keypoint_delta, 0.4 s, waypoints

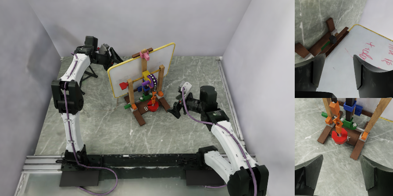R 139 769 430, -77 39 51, 56 0 83, 82. L -134 768 658, 78 56 29, 51 -83 23, 61. Camera 963, 1 86 51, 100 -1 0

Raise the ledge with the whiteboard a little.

R500500500503500503497500496 L500526498503507489494509477
